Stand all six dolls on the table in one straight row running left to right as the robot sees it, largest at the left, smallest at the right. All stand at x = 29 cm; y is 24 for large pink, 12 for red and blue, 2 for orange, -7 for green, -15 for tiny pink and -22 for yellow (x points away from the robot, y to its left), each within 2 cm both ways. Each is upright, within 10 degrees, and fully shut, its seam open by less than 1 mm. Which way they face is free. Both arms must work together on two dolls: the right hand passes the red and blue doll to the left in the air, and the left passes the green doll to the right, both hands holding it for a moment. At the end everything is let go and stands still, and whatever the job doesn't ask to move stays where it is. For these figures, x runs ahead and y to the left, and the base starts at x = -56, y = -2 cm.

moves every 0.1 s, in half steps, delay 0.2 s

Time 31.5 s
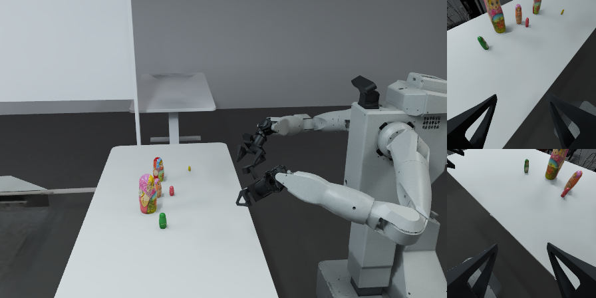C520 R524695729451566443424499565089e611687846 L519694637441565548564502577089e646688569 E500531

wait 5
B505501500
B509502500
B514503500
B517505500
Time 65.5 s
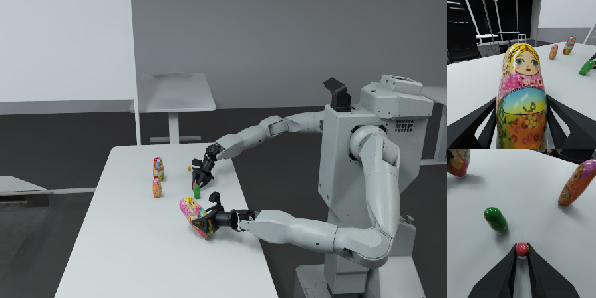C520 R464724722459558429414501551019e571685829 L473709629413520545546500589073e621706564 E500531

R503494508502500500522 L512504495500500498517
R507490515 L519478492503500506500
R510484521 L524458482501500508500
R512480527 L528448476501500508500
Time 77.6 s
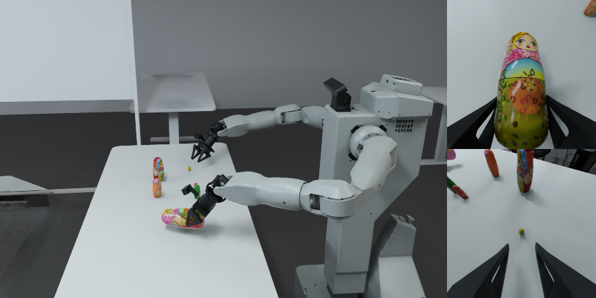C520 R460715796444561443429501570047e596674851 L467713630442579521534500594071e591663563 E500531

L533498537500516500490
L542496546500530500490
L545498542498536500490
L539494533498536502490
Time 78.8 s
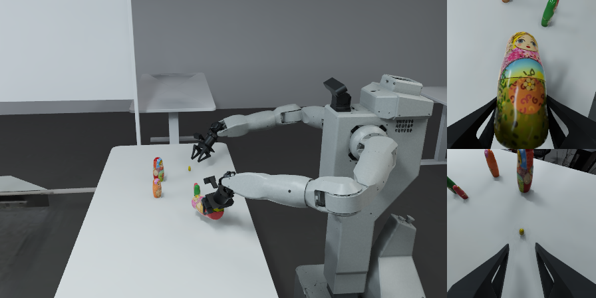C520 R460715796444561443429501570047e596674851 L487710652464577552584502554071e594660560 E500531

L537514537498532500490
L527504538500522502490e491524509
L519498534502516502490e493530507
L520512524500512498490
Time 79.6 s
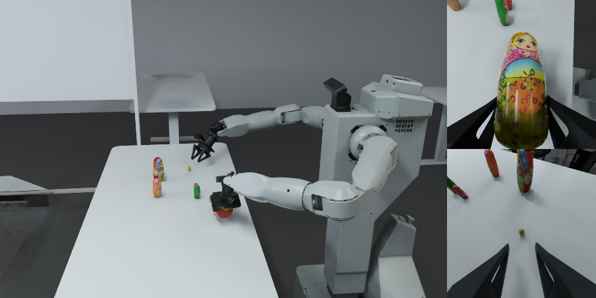C520 R460715796444561443429501570048e596674851 L499718660482579558595499531071e593664562 E500531

L502510506e500522504
L505520506500502500504
L510528503
L504518504
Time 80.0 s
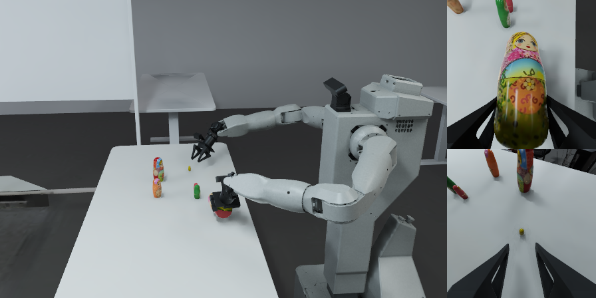C520 R460715796444561443429501570048e596674851 L498718661480578559595501531071e593667562 E500531

L502510504
L502508502500500498490
L502506502
L504506502498500498504
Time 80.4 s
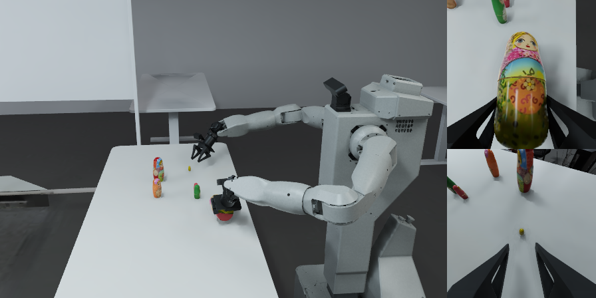C520 R460715796444561443429501570048e596674851 L499720661480578559595501530071e593668562 E500531

L502506502
L502506502
L502504502
L502502502500502500490
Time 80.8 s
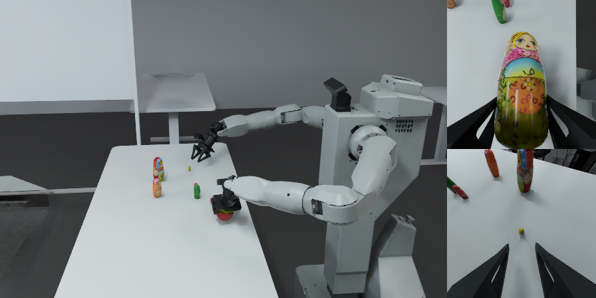C520 R460715796444561443429501570048e596674851 L499720662481578559595501530071e593668562 E500531

L500502500500500500504
hold
R503498486 L500502500500500500521
R508496475 L500500500500500500521
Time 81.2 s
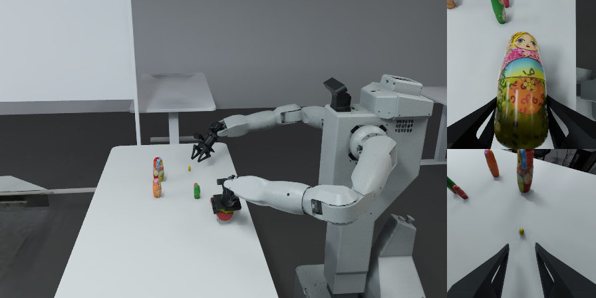C520 R460715796444561443429501570048e596674851 L499720662481578559595501530071e593668562 E500531

R516494453 L502494496500500500514
R523490436502496498500 L503488492
R526490430502492498500 L503480482
R526488430502490498500 L504472476
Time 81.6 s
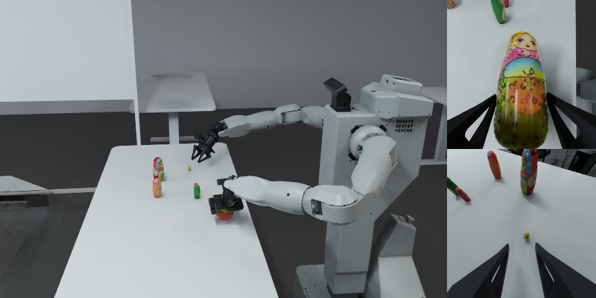C520 R462714788444561444429499570048e596674851 L499720662481578559596501530089e594667562 E500531

R524488432504488496500 L502468472
R522486428504484496500 L502468472
R520482423504482498507 L504470476
R522486424504484498507 L504470478
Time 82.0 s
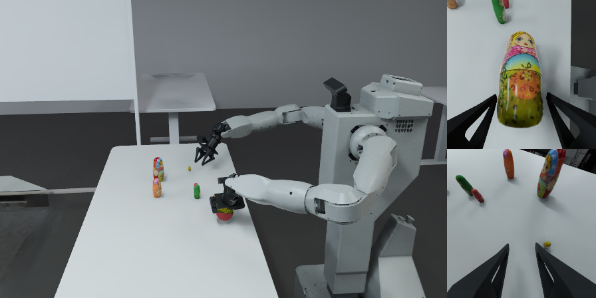C520 R467713776450564441424499564048e595674850 L500716658482579559596500529089e596666560 E500531

R524488426506484496511 L504476474
R524488426506482496507e475514482 L504480470
R522484426504482498510e472514480 L507480458504492502500
R524488424504484498507 L508478450506488504500
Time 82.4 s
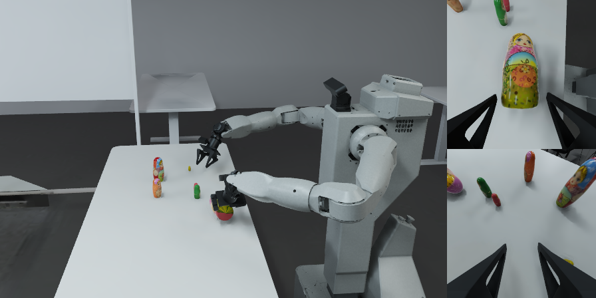C520 R472710763458567439417498555060e591675847 L502712654482579559596500529089e599664558 E500531

R528500426506484495511 L511478445509482509500
R526492424506482496508 L509484443511476509500
R520480423504482498510 L516488445513476507500
R520478425504484498507 L514488447511476509500
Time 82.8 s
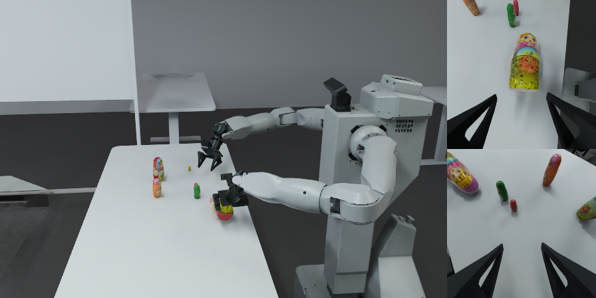C520 R477710749466570437411498546073e585676844 L502707646471574561592503540089e608663553 E500531

R522484428504484498510 L512486447511476509500
R524490426506482496507 L512484449511476509500
R524490426506482496508 L512486447513476509500
R522484424504484498505 L514486447513476509500
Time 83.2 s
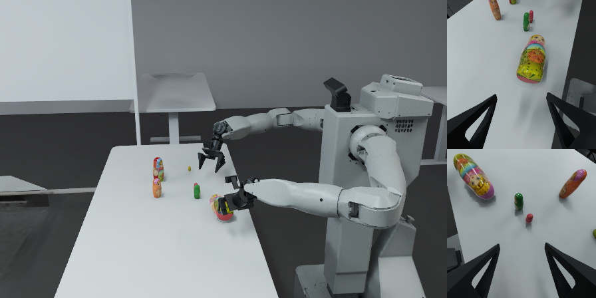C520 R481707736475573437406498535085e579676839 L504704637456566561583505555089e621663549 E500531

R522482424504484498500 L512486445511476509500
R524488426506482496500 L512486447511476509500
R524488424506482496500e457480464 L510484447511476509500
R522486424504484498500e457476462 L512484449511476509500
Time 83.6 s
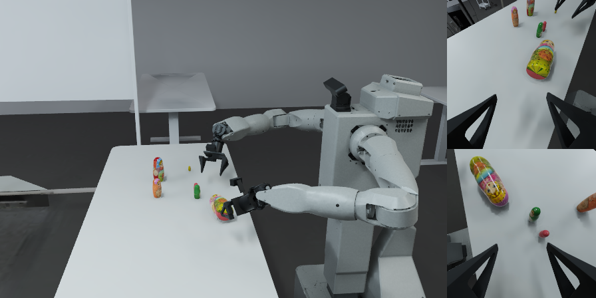C520 R485705723484576437403499524089e571676833 L506701627442557558573505568089e633662546 E500531

R520480427504486500500 L510484447511476509500
R520480427504486500500 L510484447513476509500
R522488426504488498500 L509486445511476509500
R520496429502492498500 L508488448509480507500
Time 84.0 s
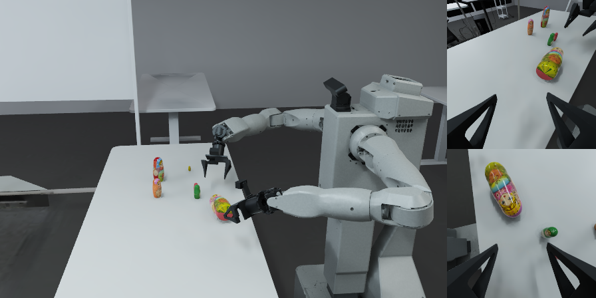C520 R490703709491578438401499514089e564673826 L507698618429548552561503579089e643660544 E500531

R514498453 L507490464506488504500
R511502465500498498500e481480482 L504494470504492502500
R509506467e483476485 L502494472504494502500
R505496468502498500500 L500494472504494502500
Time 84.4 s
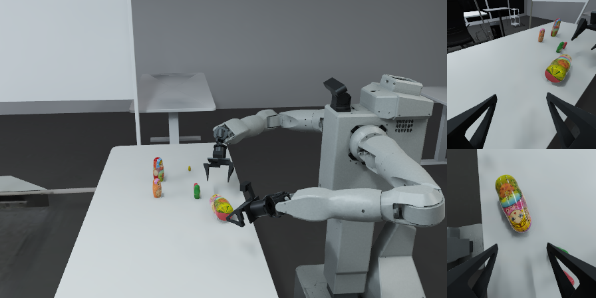C520 R493704698495579439400501510089e558673819 L508695611423543547553501585089e650658544 E500531

R502486474 L500496478
R504500480 L497498486
R501510486 L497500490
R499514488e492480495 L497500492
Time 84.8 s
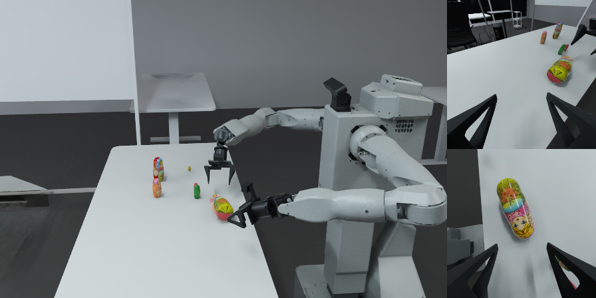C520 R494704694494579439400500509089e556670817 L508695608421541546551501586089e651658544 E500531

R501516486e492476495 L497500494
R501506488 L497500494
R493492485 L497500494
R499498490 L496500496
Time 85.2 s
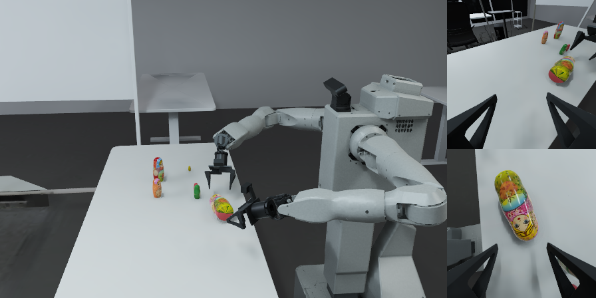C520 R494708692495580440400501509089e555668816 L508695607421541545550501586089e651658544 E500531

R500504494e496484500
R502502496e498482500
R500496500
R496486498
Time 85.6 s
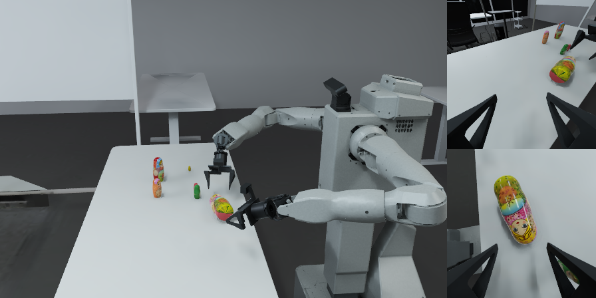C520 R494710691496580440400502509089e555667816 L507695607421541545550501587089e651658544 E500531

R498492498
hold
hold
hold
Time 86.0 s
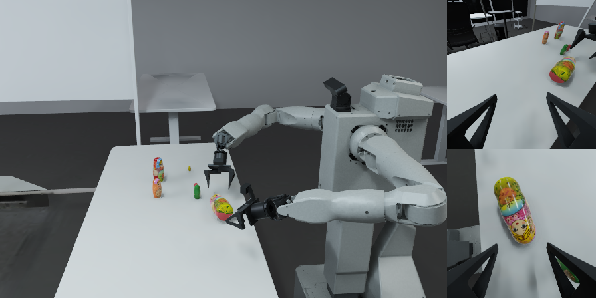C520 R494708691495579439400501509089e554666816 L507695606421541545550501587089e651658544 E500531

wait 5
R500518478
R498538458
R501554444
R506564448
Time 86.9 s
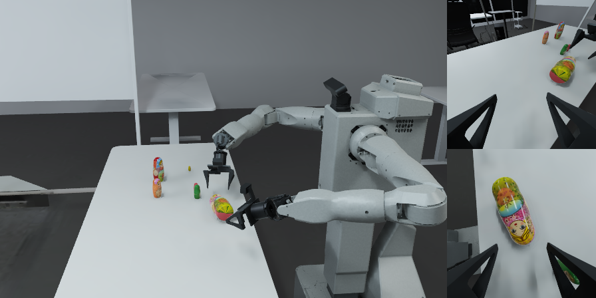C520 R492709688493579439401499511089e553667814 L507695607421541546550501586089e651658544 E500531

R507548468e488506475
R502534480e491498483
R495520482
R489504485
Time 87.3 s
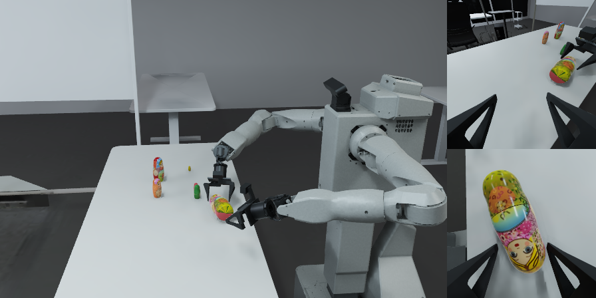C520 R494721681497580440400502509089e550671807 L507695607421541546550501586089e651658544 E500531

R499504490500500502467
R500502498500500500467
R500502502500500500480
R500502500500500500491
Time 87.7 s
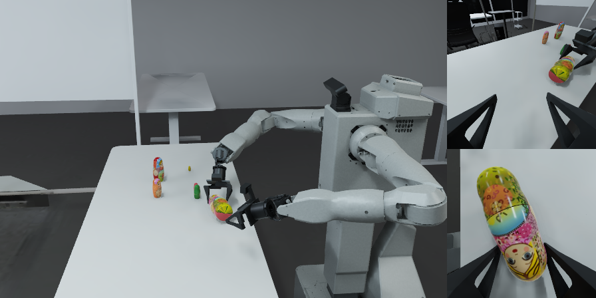C520 R492721679494579439401500510065e549671806 L507695607421541546550501586089e651658544 E500531

R500500500500500500492
R502502500500500500492
R502492502
R500484500
R500464500
R498448500
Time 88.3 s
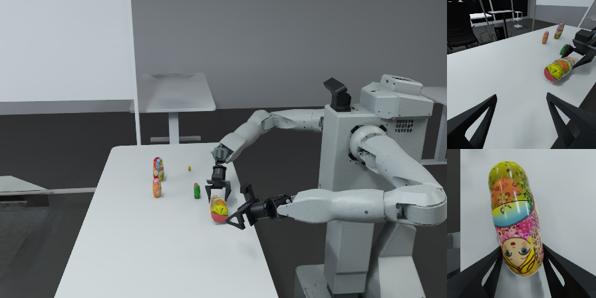C520 R492721679494579439400500510064e549670806 L507695607421541546550501586089e651658544 E500531

R498454498
R494472502e498478502
R498492504e500486504
R498498504
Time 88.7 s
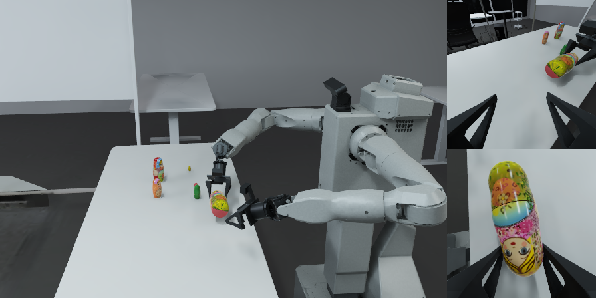C520 R492714678494579439400500510064e549668806 L507695607421541546550501586089e651658544 E500531

R496494502
R498492502
R498494502
R498496502
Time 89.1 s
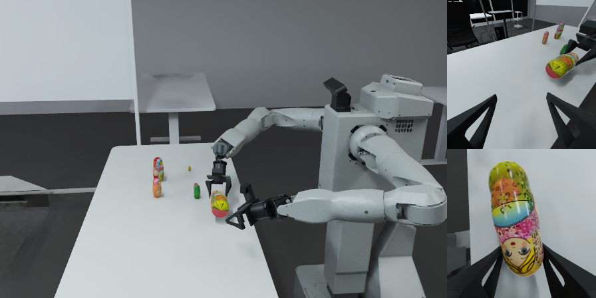C520 R493715679495580440400501510064e549667806 L507695607421541546550501586089e651658544 E500531

hold
hold
hold
hold
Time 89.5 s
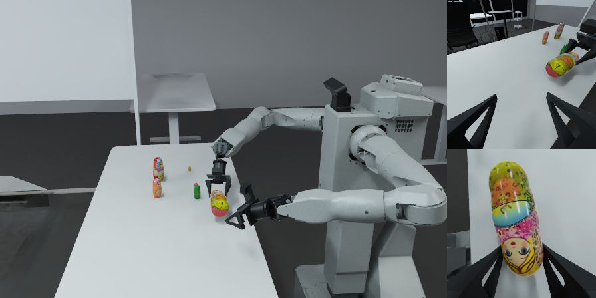C520 R492714679494580440400500510064e549667806 L507695607421541546550501586089e651658544 E500531

hold
R497494488500500500460
R494486477
R487472457494502500490
R483462438490504497490
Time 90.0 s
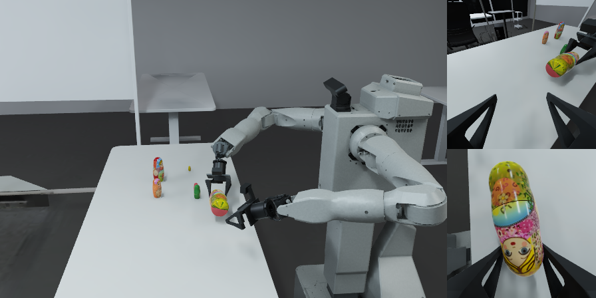C520 R492713678494579439400501510064e548666805 L507695607421541546550501586089e651658544 E500531

R484462430486508497490e480496454
R486470431484510495490e481500456
R487470435484510495490
R483464434482512495490
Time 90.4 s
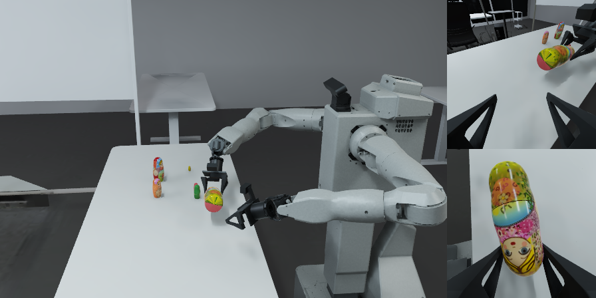C520 R488706667492574433401504516064e545666798 L507695607421541546550501586089e651658544 E500531

R485468433482512495490
R488474431482510495490e487510457
R490480431482510495490e488508455
R488474431482510495490
